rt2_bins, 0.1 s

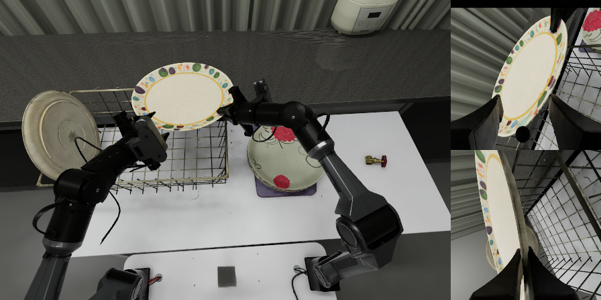R 410 -8 332, 48 73 -49, -40 -31 -86, 2. L 329 152 391, 82 -40 -40, -55 -37 -75, 54. Camera 4 5 865, 47 -3 -88, -6 -100 0

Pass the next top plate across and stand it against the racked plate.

0 128 128 128 128 128 128 254 128 128 128 128 128 128 116
